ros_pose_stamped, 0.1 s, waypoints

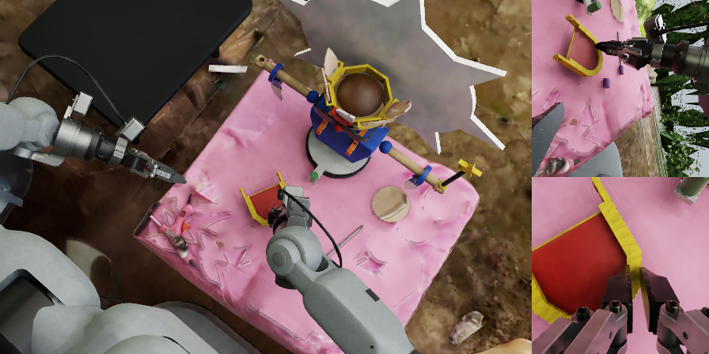R 391 122 41, 35 25 -90, 56 -83 -1, 12. L 269 310 206, 35 -82 -46, -8 -51 85, 100. Camera 158 -1 1275, 20 16 -97, 64 -77 0
right_pose: {position: {x: 0.3913, y: 0.1216, z: 0.0405}, orientation: {x: -0.933, y: -0.285, z: -0.211, w: 0.068}}
right_gripper: {position: 0.0116}
left_pose: {position: {x: 0.2690, y: 0.3097, z: 0.2059}, orientation: {x: 0.852, y: 0.055, z: 0.176, w: 0.490}}
left_gripper: {position: 0.0999}

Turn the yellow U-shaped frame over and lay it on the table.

right_pose: {position: {x: 0.3911, y: 0.1225, z: 0.0353}, orientation: {x: -0.933, y: -0.285, z: -0.210, w: 0.068}}
right_gripper: {position: 0.0000}
left_pose: {position: {x: 0.2690, y: 0.3099, z: 0.2058}, orientation: {x: 0.852, y: 0.054, z: 0.176, w: 0.489}}
left_gripper: {position: 0.1004}
